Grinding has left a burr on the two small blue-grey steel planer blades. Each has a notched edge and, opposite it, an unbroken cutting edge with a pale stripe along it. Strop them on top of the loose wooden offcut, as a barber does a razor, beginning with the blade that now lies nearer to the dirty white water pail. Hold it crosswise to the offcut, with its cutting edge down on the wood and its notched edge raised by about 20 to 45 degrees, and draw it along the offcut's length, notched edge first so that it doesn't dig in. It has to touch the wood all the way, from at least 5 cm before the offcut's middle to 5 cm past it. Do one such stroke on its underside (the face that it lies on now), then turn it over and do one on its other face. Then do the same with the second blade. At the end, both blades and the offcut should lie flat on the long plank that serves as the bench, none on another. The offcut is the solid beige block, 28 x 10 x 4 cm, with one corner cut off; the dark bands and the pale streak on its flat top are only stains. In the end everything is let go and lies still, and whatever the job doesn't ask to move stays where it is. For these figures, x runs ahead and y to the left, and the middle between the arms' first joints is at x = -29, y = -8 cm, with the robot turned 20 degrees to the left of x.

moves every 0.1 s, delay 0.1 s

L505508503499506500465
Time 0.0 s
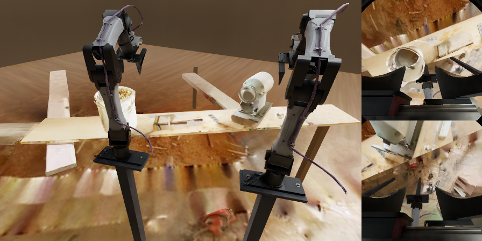C532 R617574437512588546596501472087 L444576483510588546597502476087

L510516506498512501465
L519531511496524502480
L526542515495534503500
L531551517493541504500
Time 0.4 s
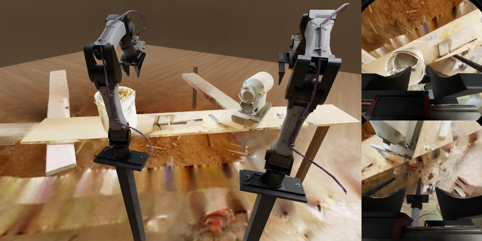C532 R617574437512588546596501472087 L446583486513590542593503464052

L533553517493546504500
L533553517494548503500
L531552516495549503500
L527554515496550503500
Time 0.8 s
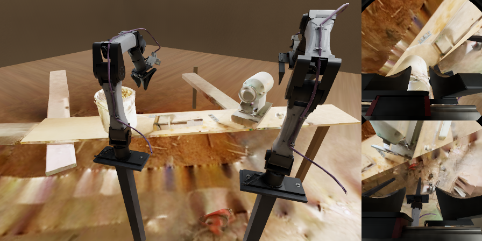C532 R617574437512588546596501472087 L455602491523594524569501428052

L524555515497550503500
L517558512498549502500
L511561511499548502500
L506560507500539502500
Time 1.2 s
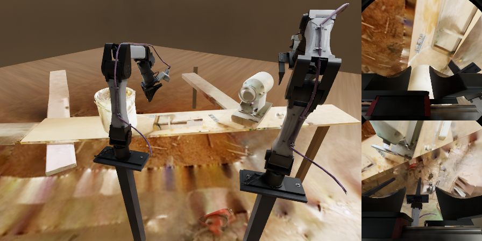C532 R617574437512588546596501472087 L461621495526597506529498404052

L503558505500531502500
L501540504502520502500
L498524506503512503500
L499509505503507502500
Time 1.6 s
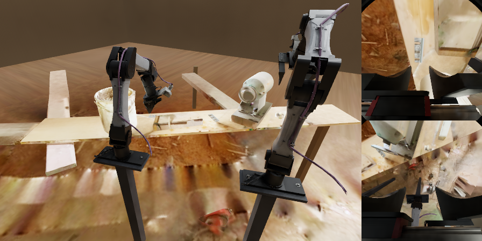C532 R617574437512588546596501472087 L461639496523597499502498400052

L500504503502504501500
L504504500500503499500
L507503500500503497500
L507502500500502497500
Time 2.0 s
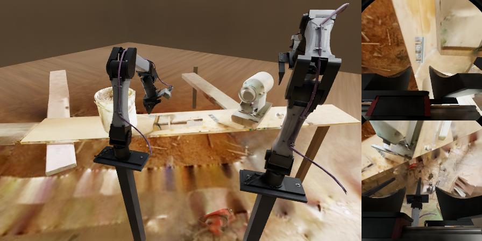C532 R617574437512588546596501472087 L460640497522597500499500400052

L507502500500502497500
L507502500500502497500
L507502500500502497500
L507502500499502497500
L507502499499502497500
L507501500500502497500
L507501500500502497500
L507501500500502497500
L507501500499502497500
L507501500499502497500
L506501500500502497500
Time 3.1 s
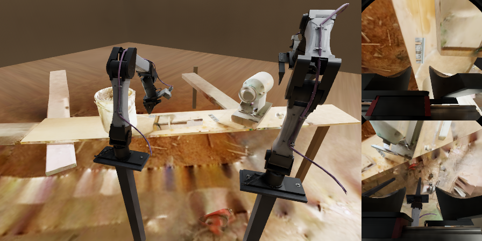C532 R617574437512588546596501472087 L461640497523597500498500400052

L505501500
L505501500
L504501500
L504500500
L504500500
L504500500
L504500500
L504500500
L504500500
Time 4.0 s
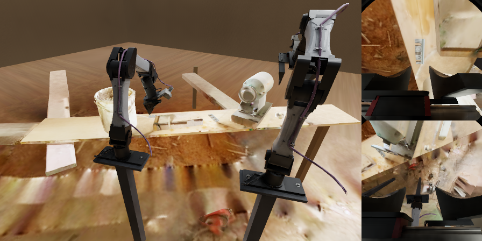C532 R617574437512588546596501472087 L461640497524597499498500400052

L503500500
hold
hold
hold
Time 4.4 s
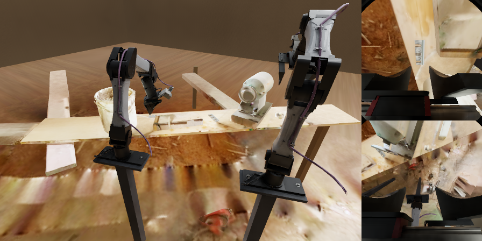C532 R617574437512588546596501472087 L462640497525597499497500400052

L499508501
L498515502499500501500
R490503503502499503460 L497520500
R479507505503499506460 L495524500
R459514511506497513472 L495522499
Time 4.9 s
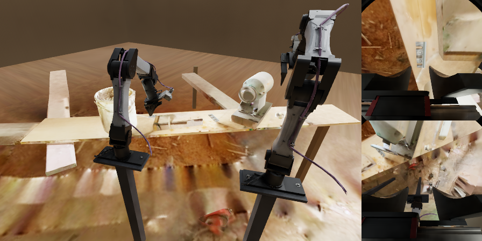C532 R616575437512588546596502472059 L462644498525597500496501400052

R441517515509496518494 L495520499
R428519516510495523500 L495513499499499501476
R422521516509495525500 L496510499499499501476
R420522516508495527500 L495508499499499501467
